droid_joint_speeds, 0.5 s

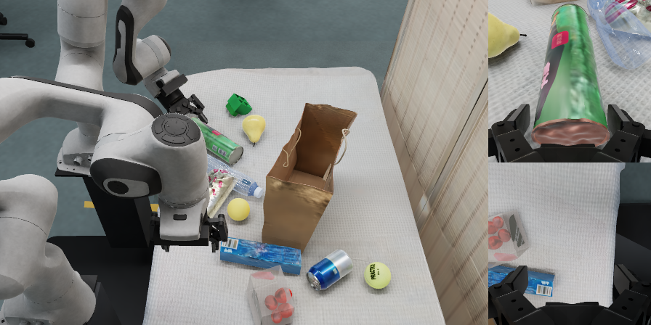R joints -1 -40 1 -154 0 114 45, 329 -247 289, -2 -1 -100, -100 -1 2, 85. L joints 8 16 43 -166 -90 114 133, 269 344 31, 62 -53 -57, -65 -76 0, 76. Camera 444 -735 1108, -1 66 -75, 100 2 0

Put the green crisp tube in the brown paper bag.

[0.00, 0.00, 0.00, 0.00, 0.00, 0.00, 0.00, 0.00, 0.00, -0.01, 0.00, 0.00, 0.00, 0.01, 0.00, 0.58]
